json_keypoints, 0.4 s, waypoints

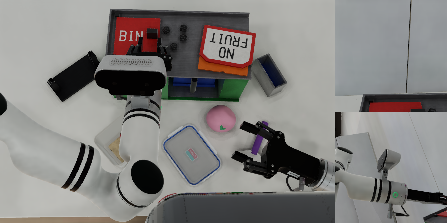R 248 -97 179, 40 91 10, 89 -36 -28, 59. L 445 73 182, 90 -5 -43, -5 -100 0, 31. Camera 101 44 791, 32 -1 -95, -2 -100 0
{"right": {"points": [200.2, -206.4, 167.0, 212.7, -82.9, 190.3, 283.3, -111.3, 168.5]}, "left": {"points": [336.2, 78.7, 233.6, 443.2, 47.7, 182.3, 445.8, 98.9, 182.3]}}

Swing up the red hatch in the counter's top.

{"right": {"points": [200.1, -206.4, 166.8, 212.6, -82.9, 190.3, 283.3, -111.2, 168.5]}, "left": {"points": [377.2, 75.6, 213.7, 484.4, 45.5, 162.5, 486.9, 95.1, 162.6]}}
